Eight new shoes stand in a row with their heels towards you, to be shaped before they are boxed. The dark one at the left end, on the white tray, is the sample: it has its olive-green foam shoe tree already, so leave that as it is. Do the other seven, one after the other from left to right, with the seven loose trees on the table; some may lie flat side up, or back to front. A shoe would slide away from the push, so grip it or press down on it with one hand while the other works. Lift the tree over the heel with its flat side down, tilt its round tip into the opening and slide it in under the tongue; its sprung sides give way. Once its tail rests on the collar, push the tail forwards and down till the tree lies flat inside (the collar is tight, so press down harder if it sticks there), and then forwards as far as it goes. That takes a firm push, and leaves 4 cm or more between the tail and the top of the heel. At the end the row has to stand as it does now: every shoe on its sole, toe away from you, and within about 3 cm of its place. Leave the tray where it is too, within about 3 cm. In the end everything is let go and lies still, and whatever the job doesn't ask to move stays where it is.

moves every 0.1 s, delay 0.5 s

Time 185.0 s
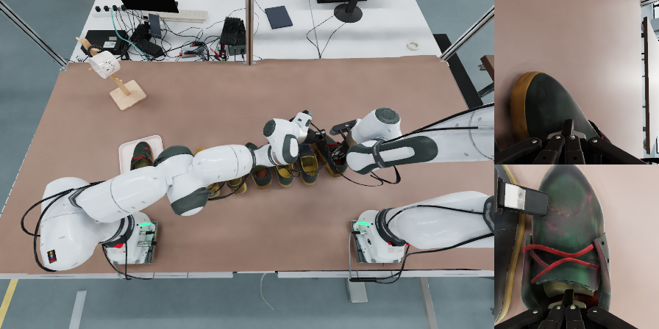C570 R603719336499600502595501530000e628563268 L591715358581557516558419499000e448647291

R500498509 L497512497
R500498509 L497512496
R500499509 L497512496
R500499508 L497512496
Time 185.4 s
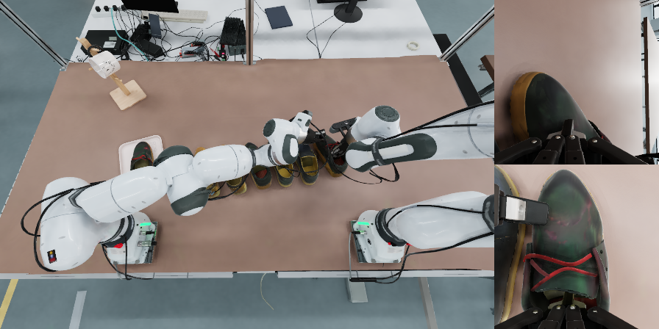C570 R603719338498600503596501529000e628563269 L591715358581557516558418499000e448647291

R500499508 L497512496
R500499507 L497512496
R500499507 L497512496
R500499507 L497512496
R500499507 L497512496
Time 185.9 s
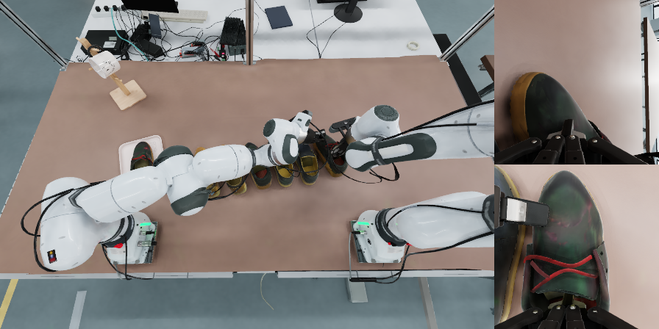C570 R603719339499600503595500530000e628563269 L591715358581557516558418499000e448647291

R500499506 L497512496
R500499506 L497512496
R500499506 L497512496
R500499506 L497512496
R500499506 L497512496
R500499506 L497512496
R500499506 L497512496
R500499506 L497512496
R500499504 L497512496
R500499502 L497512496
R501498498 L497512496
R501498493502502500500 L497512496
R501491490 L497512496
R502484487501502500500 L497512496
R502468486499502499500 L497510496
R502452485498501499500 L497508496
R506437488496503499500 L494499496
R509428490495504498500 L492490496
R519428494493508498500 L480478497
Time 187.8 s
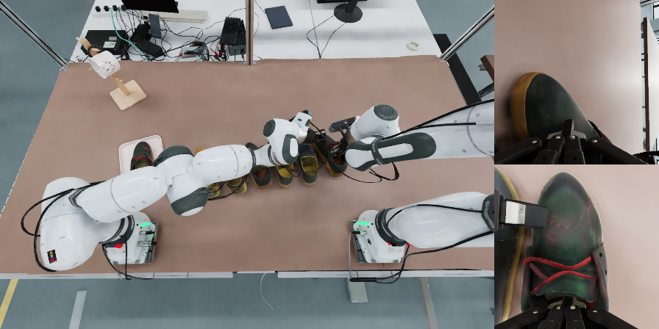C570 R603719339499600503596500529000e628563268 L591715358581557516558418499000e448647291

R526432499491510498500 L470465498497500502500
R527448500491510498540 L452451498496500504500
R523462500492508498540 L438441497495501506500
R515479496494505498540 L426440495494502510540
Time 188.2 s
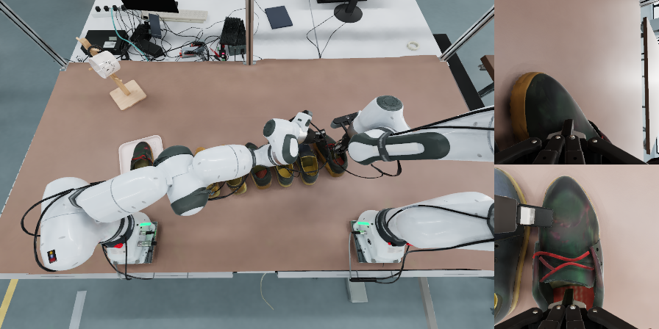C570 R603711338500600499596500529000e630562261 L591715358581557516558418499000e448647291

R509490493496502498540 L417444492493503513540
R505497491498501498540 L413450489492503515540
R504500490498501498540 L409456490492503516540
R503500490498501498540 L421466491492501514540
